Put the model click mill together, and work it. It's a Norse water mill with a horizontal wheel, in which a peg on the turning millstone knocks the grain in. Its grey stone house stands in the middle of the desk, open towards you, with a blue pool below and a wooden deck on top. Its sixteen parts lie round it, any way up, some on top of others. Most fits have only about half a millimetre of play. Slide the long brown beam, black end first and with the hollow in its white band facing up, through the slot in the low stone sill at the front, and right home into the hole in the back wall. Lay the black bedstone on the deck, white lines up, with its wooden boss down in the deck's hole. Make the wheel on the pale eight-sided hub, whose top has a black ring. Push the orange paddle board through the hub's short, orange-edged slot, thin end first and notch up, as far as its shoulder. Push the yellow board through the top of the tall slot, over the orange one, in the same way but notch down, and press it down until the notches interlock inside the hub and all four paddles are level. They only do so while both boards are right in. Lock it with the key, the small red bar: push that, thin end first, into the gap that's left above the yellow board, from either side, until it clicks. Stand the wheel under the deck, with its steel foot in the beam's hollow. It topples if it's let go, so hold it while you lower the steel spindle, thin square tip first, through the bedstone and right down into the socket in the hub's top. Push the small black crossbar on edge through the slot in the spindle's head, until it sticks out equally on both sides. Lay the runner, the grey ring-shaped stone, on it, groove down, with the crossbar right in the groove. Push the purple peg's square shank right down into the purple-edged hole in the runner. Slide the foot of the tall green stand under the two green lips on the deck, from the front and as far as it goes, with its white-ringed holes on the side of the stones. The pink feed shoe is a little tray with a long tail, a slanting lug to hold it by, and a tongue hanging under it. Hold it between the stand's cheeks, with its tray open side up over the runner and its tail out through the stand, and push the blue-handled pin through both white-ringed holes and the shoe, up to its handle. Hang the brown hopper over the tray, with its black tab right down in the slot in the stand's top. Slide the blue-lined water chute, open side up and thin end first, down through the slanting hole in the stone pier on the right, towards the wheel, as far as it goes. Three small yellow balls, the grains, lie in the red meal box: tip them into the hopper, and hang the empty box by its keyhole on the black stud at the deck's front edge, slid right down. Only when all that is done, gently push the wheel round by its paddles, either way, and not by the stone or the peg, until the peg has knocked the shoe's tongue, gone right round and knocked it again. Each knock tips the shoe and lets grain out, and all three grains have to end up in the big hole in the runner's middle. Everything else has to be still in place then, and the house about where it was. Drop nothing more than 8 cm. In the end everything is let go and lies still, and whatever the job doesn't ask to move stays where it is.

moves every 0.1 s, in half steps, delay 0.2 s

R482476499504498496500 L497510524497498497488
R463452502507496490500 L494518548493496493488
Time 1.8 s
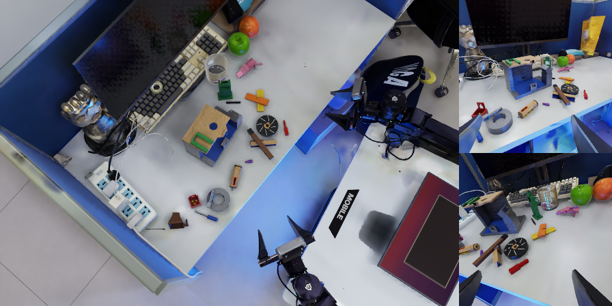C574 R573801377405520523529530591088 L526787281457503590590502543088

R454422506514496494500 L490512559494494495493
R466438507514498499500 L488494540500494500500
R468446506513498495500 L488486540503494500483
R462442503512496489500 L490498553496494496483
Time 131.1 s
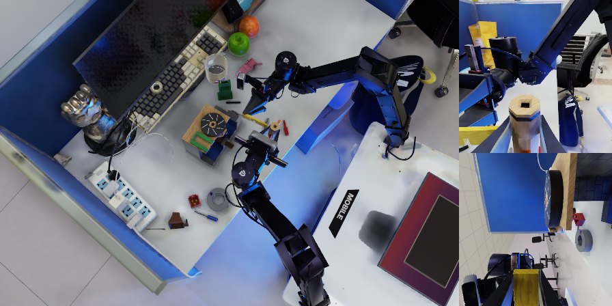C574 R506788361433500426502600498023 L529782350550500587587498450026

R497496503
R497496503
R497496503
R494496503
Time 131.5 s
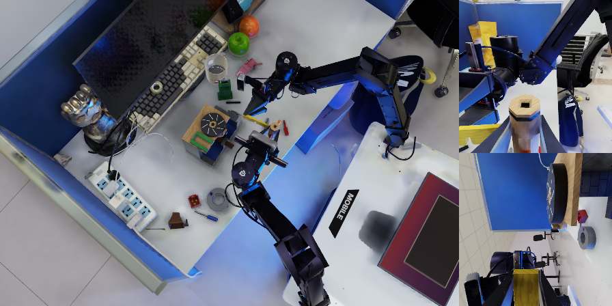C574 R506788360434500425502600497023 L529782350550500587587498450026

R496496502
hold
hold
hold
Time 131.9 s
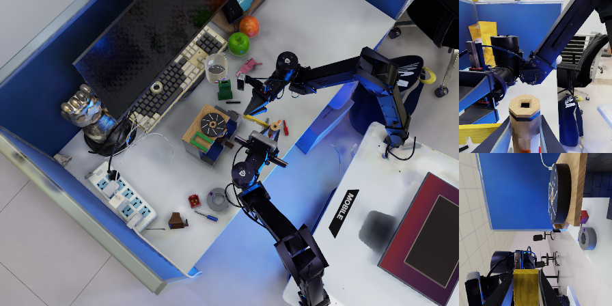C574 R506787360434499425501600498023 L529782350550500587587498450026

R500500500501508501490
R501502499500512503490
R501500499500510503490
hold
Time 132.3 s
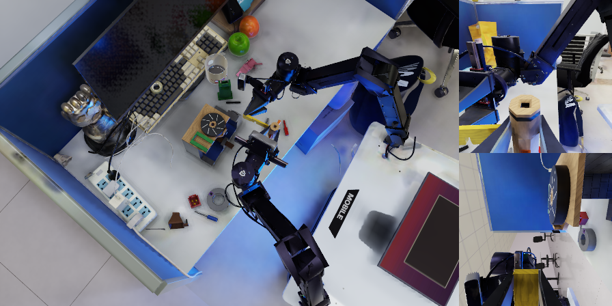C574 R506787360432499426501600498023 L529782350550500587587498450026

R499496501
hold
hold
R503498500
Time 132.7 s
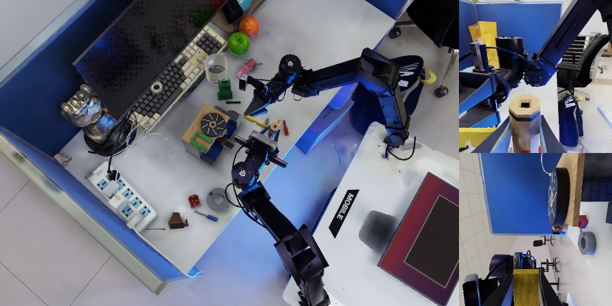C574 R506787360430498429500600498023 L529782350550500587587498450026

R506500497503502500490
R507500495
R507502495
R508504497
R508502497
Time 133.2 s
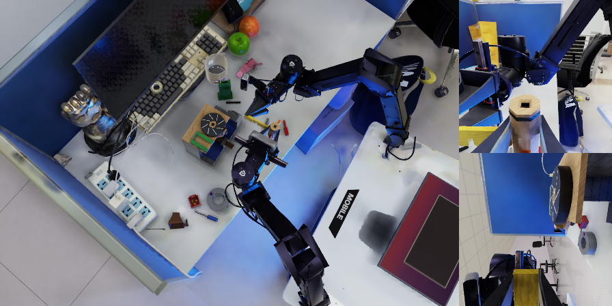C574 R507787360429499429499600499023 L529782350550500587587498450026

R511502494
R514504494500502500490
R515504492499500499490
R513502495
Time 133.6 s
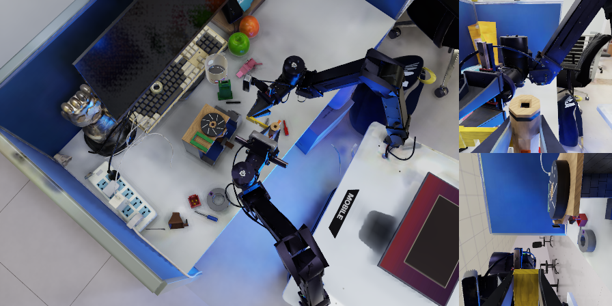C574 R509787359429499430500600499023 L529782350550500587587498450026

R511502497
R503500497
R498498496501496501490
R497498497
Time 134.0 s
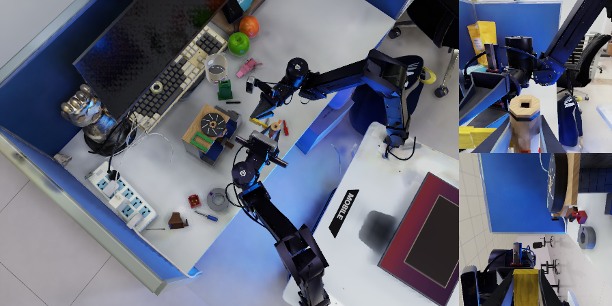C574 R511788358429499430500600498023 L529782350550500587586498450026

hold
R500504497
R500504497
R500504497
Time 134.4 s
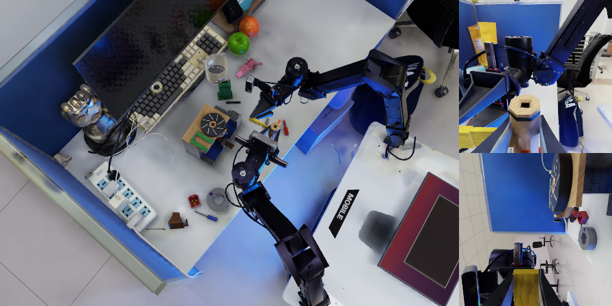C574 R511787358429499430500600499023 L529782350550500587587498450026

R499504499
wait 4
R521502492500502500490
R540504482499504499490
R546500477
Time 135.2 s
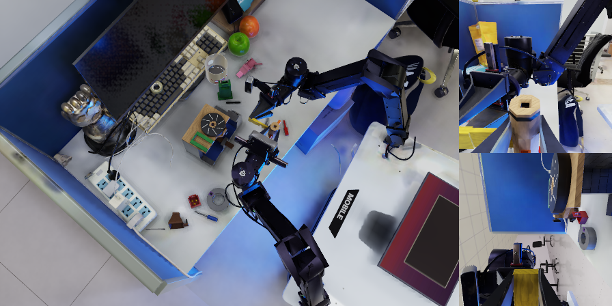C574 R511788358429499430500600499023 L529782350550500587587498450026

R540498474 L494496503
R534498477 L494496503
R531498477 L496496502
R526498480 L496496502
